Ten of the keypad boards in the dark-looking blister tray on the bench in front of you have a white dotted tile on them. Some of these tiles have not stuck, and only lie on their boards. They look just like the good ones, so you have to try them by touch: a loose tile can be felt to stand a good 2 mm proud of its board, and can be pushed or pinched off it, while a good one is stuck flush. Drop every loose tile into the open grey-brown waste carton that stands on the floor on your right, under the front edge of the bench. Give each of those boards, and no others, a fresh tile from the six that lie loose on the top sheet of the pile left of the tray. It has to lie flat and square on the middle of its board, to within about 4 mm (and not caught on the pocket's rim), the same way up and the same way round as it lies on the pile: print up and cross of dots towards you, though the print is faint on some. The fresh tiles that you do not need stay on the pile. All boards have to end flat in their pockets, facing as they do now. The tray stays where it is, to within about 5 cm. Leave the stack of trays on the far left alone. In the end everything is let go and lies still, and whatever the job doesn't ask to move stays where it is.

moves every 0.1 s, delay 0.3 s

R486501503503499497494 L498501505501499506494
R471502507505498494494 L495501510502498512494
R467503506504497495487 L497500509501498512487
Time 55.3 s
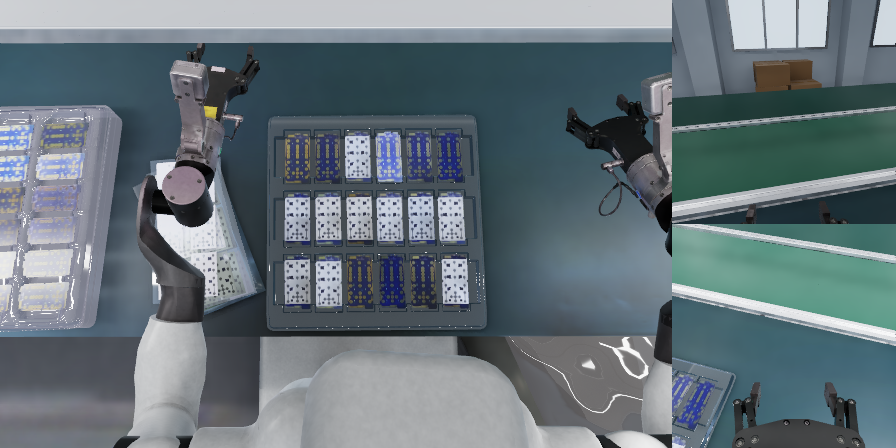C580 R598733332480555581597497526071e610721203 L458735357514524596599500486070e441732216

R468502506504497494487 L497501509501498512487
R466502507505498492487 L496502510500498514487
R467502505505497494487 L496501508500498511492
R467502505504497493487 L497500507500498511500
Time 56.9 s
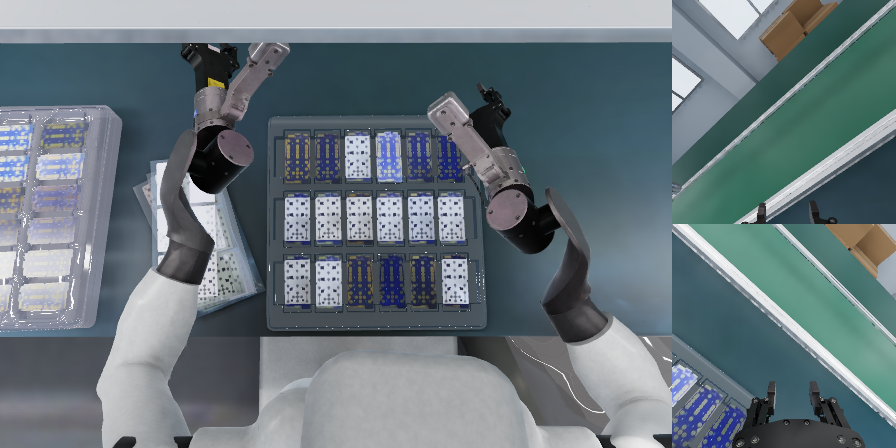C580 R549741339487552584570444545037e605723222 L449740366483539591572568485049e430724234

R482505500496488488500 L493504495488506513500
R485505501497488488500 L493502494488508512500
R487505500496488489500 L493502493487509510500
R489505499495487489500 L492502492488510510500
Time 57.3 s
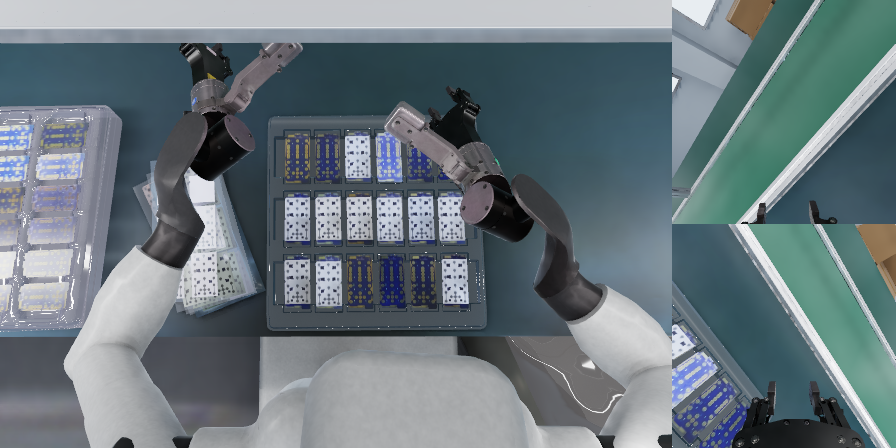C580 R540744338483560578550437559037e609718234 L446743365481551584556576466049e422716240

R490504500496487489500 L492502491488510509500
R491504500497487490500 L493503490488511508500
R491504499496487491500 L494501490489513508500e484478504
R493504499496487490500 L494503488489513507500e486481501
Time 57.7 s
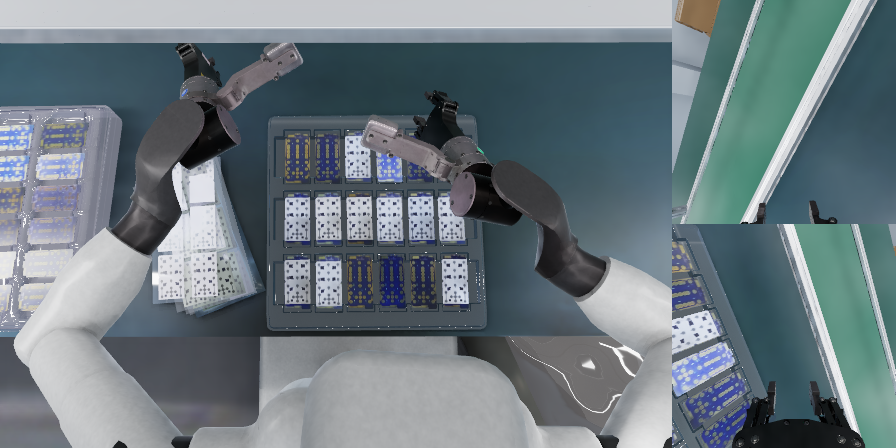C580 R535747336479567571531436570037e612711244 L445746361484564575542573447049e413707245

R494503500496487490500 L495505488489513506500
R495504499496486491500e499487514 L494504488489514506500
R495504499496486491500e498489512 L493504487490514506500
R495506497496487492500 L493504487491514505500
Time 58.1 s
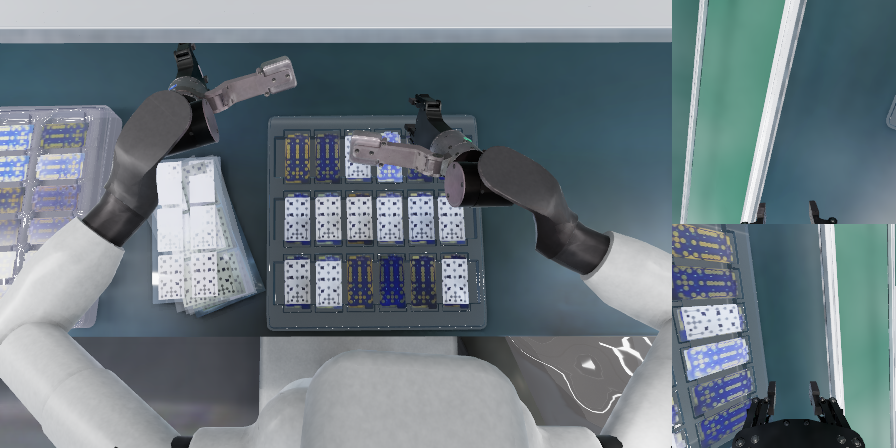C580 R530749335475575561507438578037e614703252 L443748356491575565523565428049e406698246

R493504498496486492500 L494505486490515505500
R495504498496486492500 L493505486490515505500
R495503499497486492500 L494504486491515505500
R496505497496486492500 L494505485492515504500
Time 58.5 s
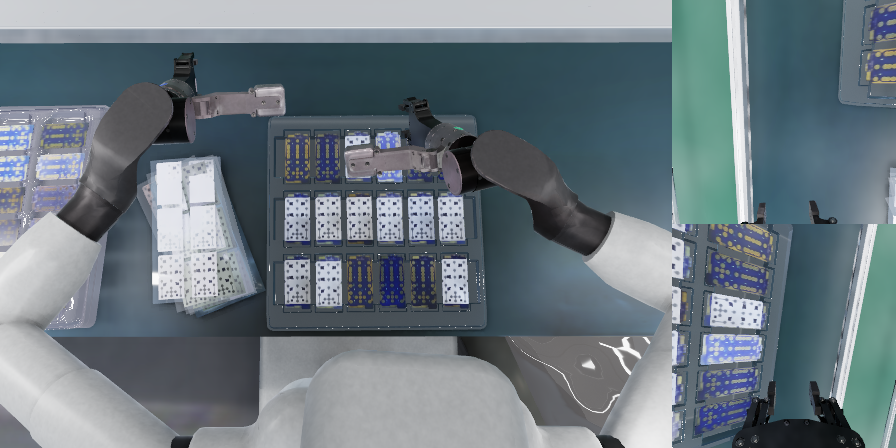C580 R528753333473583549480446581037e613697258 L442751349500586552498552414049e401690246

R495505497496486492500 L495505485492516504500
R496504497496486492500 L494505484492516504500
R496504497497485493500 L495505485493516504500
R497504497497485493500 L495505484493516504500
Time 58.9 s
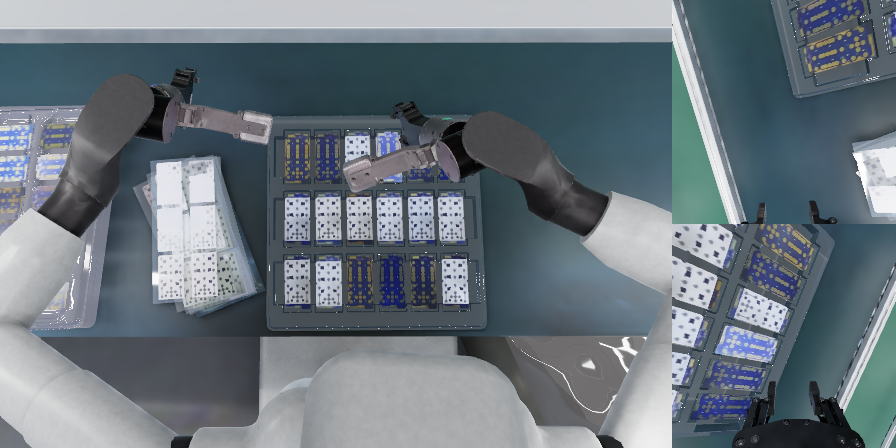C580 R526755331474589538457454578037e610693263 L440753342505592539474539412049e399687246

R498505496496486492500 L496505483493516504500
R497505496496486493500e490484514 L496505484493517504500e497487502
R497505496497485493500e490482514 L496506483494517504500e497486503
R499504498498485493500 L494504484495517505500
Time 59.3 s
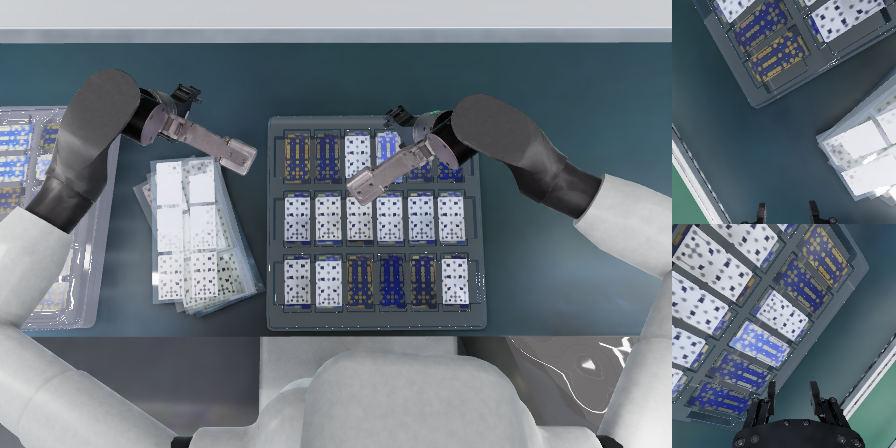C580 R525757328477593527436465568037e607689268 L439755335508596528450528418049e398684246

R498504496497485493500 L495505483494517504500
R499505496497485493500 L496505483495517504500
R498505496497485493500e487483512 L496506482496517504500
R499506495497485493500e486481513 L497506481496518504500
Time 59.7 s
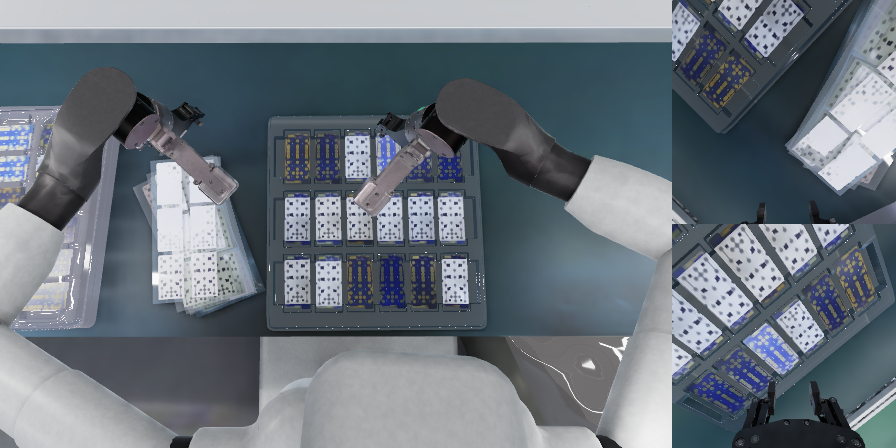C580 R524759326481597517419475553037e603683273 L438758327509598516429518432049e397680246

R501504497498485493500 L497506481496518504500e497489500
R501504496497485494500 L497505481496518503500e497487500
R500505495497484494500 L496504481496518504500
R500505496498486494500e485484509 L496505482497516504500
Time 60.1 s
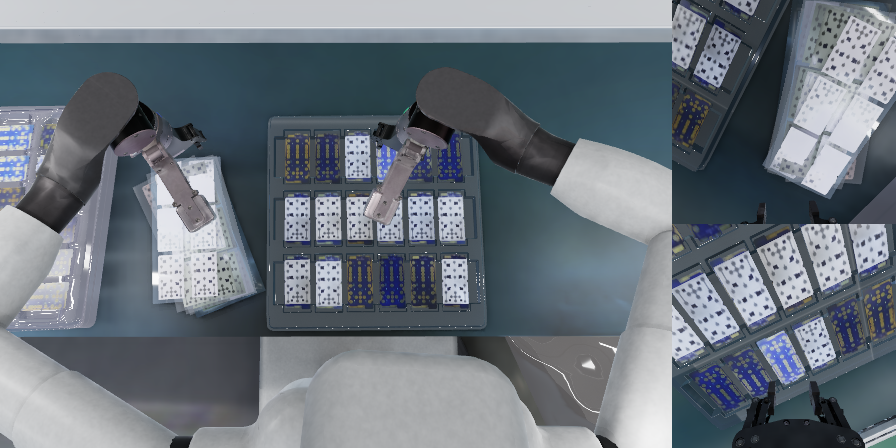C580 R523762323488599509407485534037e597679277 L437761319507599508413510452049e396679245

R500505496498489495500e486481509 L498505484498514503500
R502502499500490495500 L498504487499511502500
R501501500500495498500 L500503492499506501500
R500501499500496499500 L500503492499505500500e499492501
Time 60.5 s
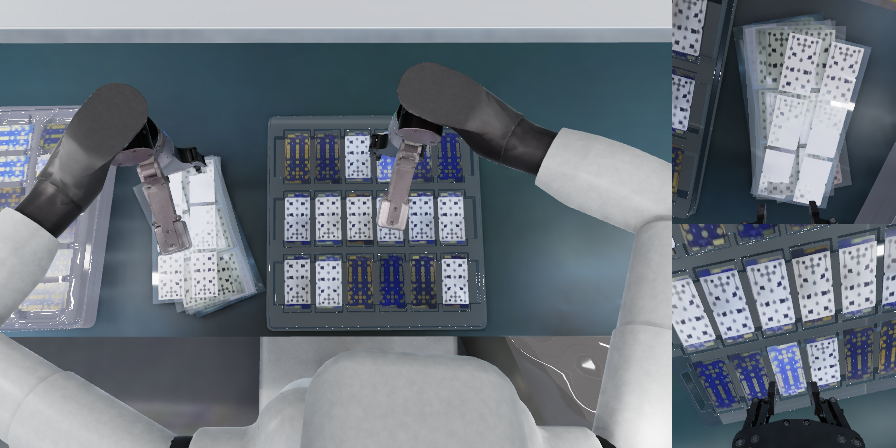C580 R524764320494600502401494514037e593675279 L436762313503600503403503475049e395676245

R500502499499495498500e492487504 L499503492499506501500e498491501
R499502499499494498500e489484505 L497501493499506502500
R502500501500494497500 L499501493499506501500
R502501499500495498500 L499502493499507501500
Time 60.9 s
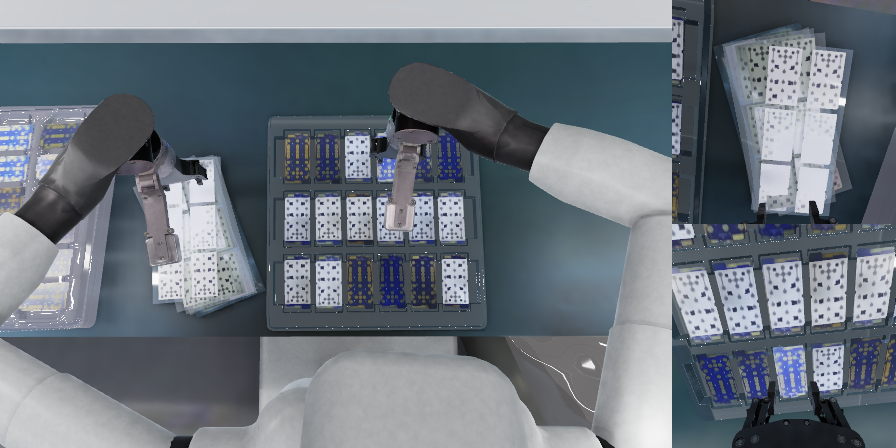C580 R524765320496600501400496508037e590673280 L436763310502600501402502483049e395675244

R500502499500495498500 L499502493499506501500
R499501499500497499500e494493502 L500501495500503500500
Re495493502 L500501497
R501499502 L500501498
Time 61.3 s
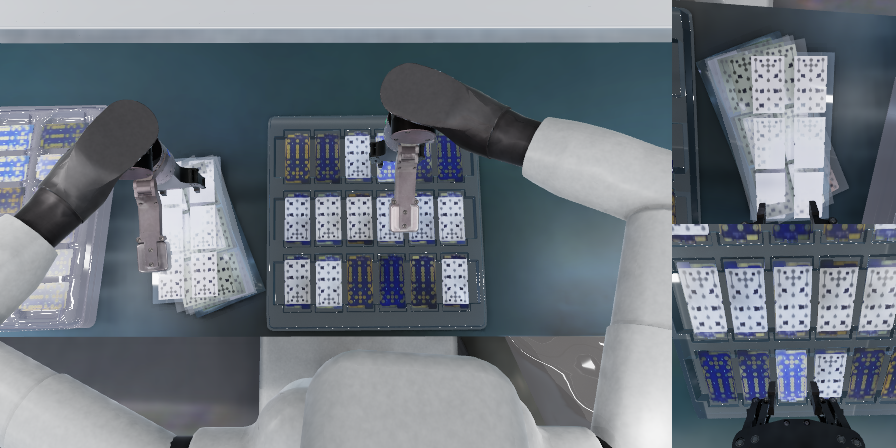C580 R524766319500600500400500499037e587669282 L435764307500600500400500493049e394674244

hold
hold
hold
hold
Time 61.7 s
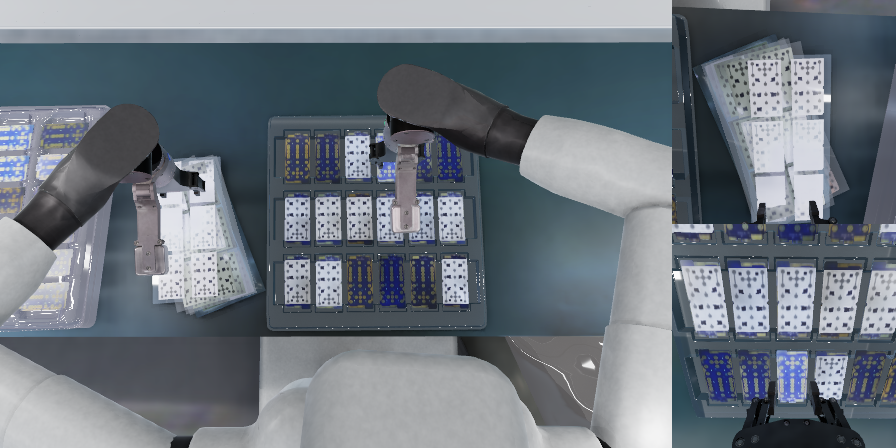C580 R524766319500600500400500498037e586668282 L435764306500600500400500493049e394674242

hold
R499510503 L497505486
R499521505 L495509472
R501521502499499499500 L495509473
R501521501 L495509472
R499524504 L494510469499499500500
R500520502499499500500 L495510472
R501512500 L496509473
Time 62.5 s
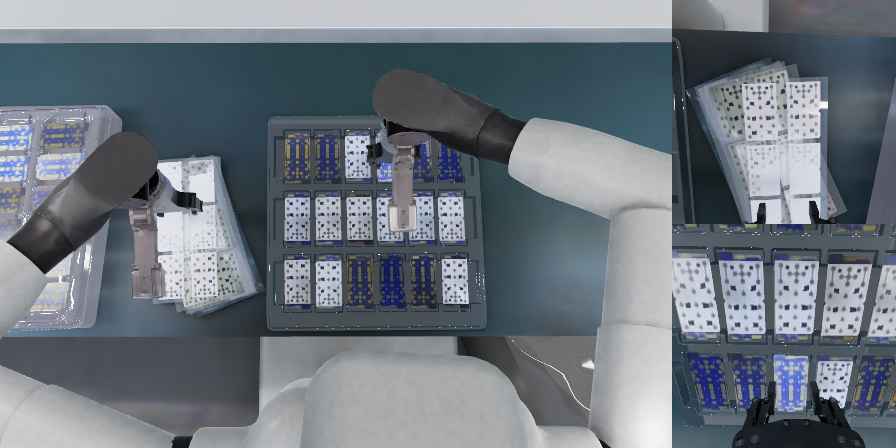C580 R523772321500600500400500497037e583671282 L434767297500600501400500494049e391673237

R502507500 L495509472
R501505499 L495509473499499501500
R501503500 L497505484
R501503500 L498504487
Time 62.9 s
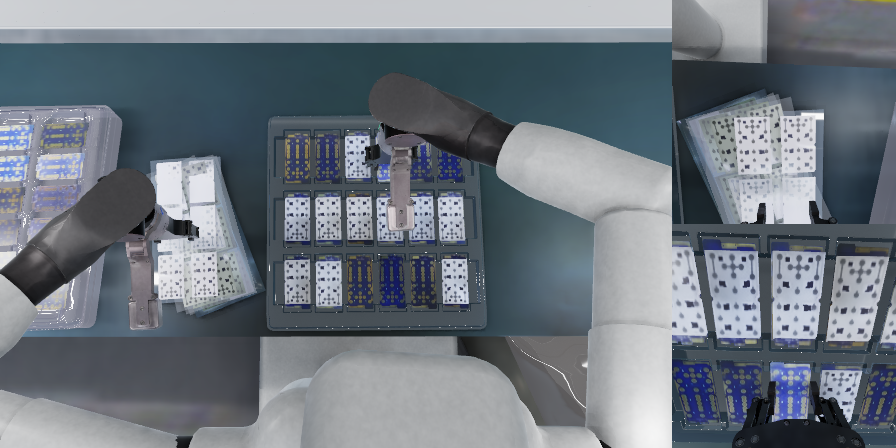C580 R523779322500600500400500496037e580675282 L431771285500600500400500493049e388671229

R501503500 L498504487
R501503499 L498505486
R501502500 L498504489
R501502500 L498503491
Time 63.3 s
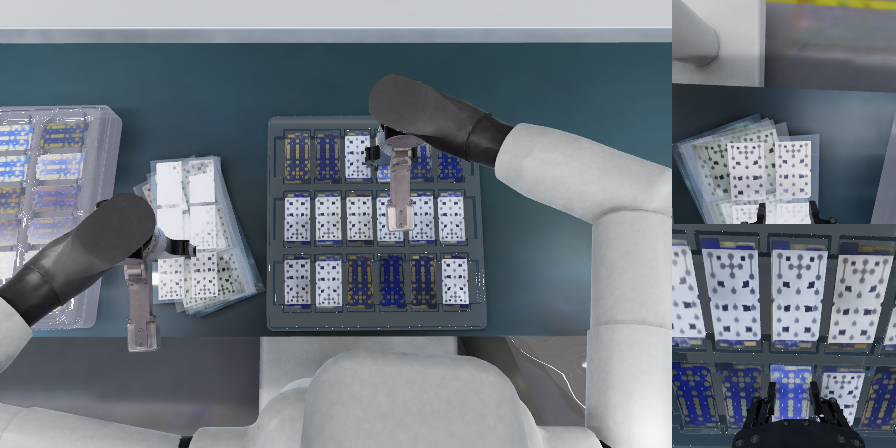C580 R523780322500600500400500496037e580676282 L430773279499600500400499492049e387669225

R501502500 L499503492
R501502499 L499503492
R501502499 L499502492
R501503499 L498502492
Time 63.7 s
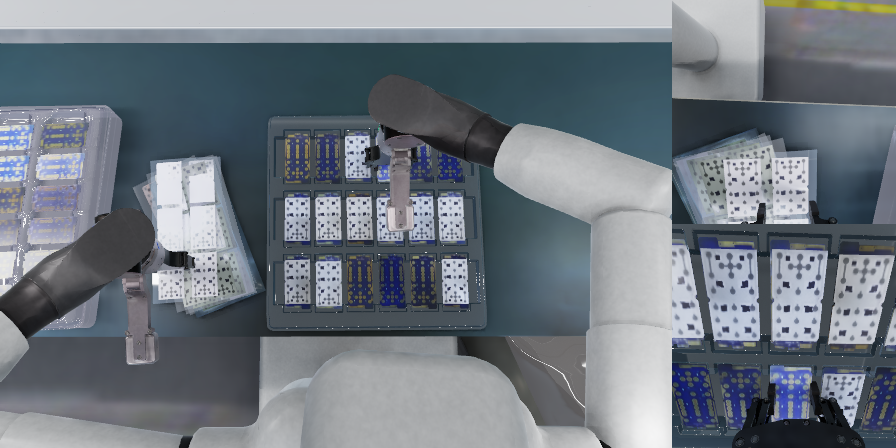C580 R523780322500600500400500496037e580676282 L430774275499600500400499492049e387668222

R501502499 L499502495
R501502499 L500501498
R501502499
R501502499
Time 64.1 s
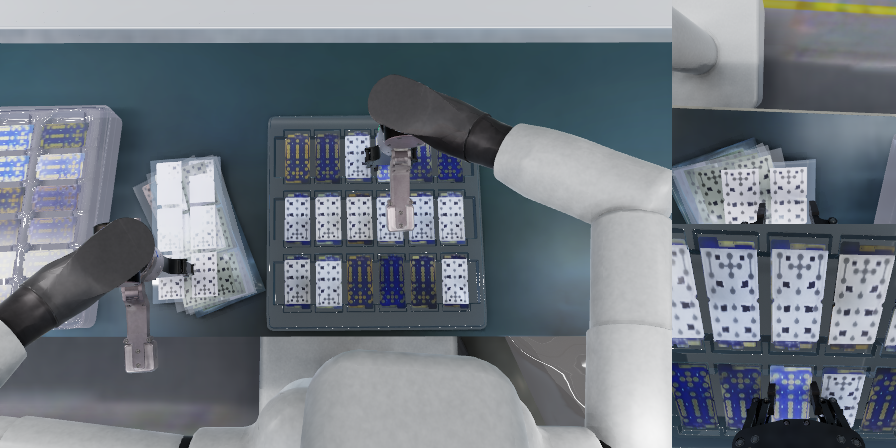C580 R523780322500600500400500496037e580676282 L429775272499600500400499492049e386668221

R501502499
R501502499
R501502499
R501502499
R501502499
R501502499
R501502499
R501502499
R501502499
R501503499
R501504499
R501503499
R501503499
R501503499
R501503499
R501503499
R501503499
R501503499
R501503499
R501503499
R501503499
R501503499
R501503499
R501503499
R501496499500500500511
R501488499500500500511
R489488504500501500508
R478492511
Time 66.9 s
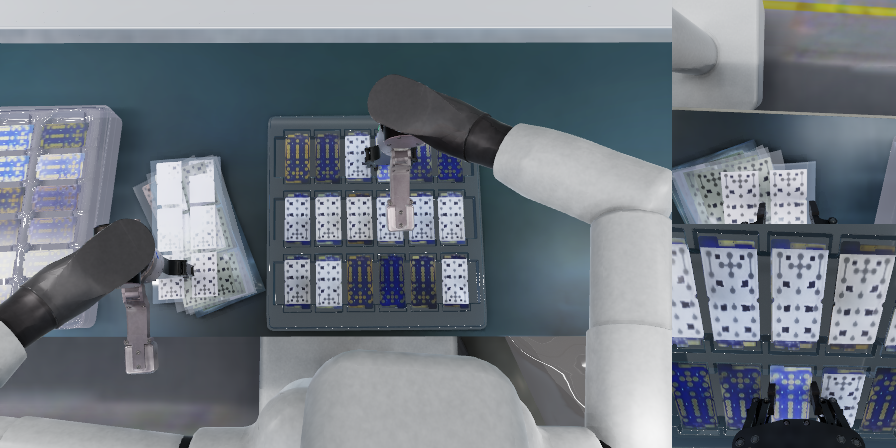C580 R523780322500600500400500496038e579676282 L429775272499600500400499492049e386668221

R477495508
R482499506
R485502506
R486502505500501500500
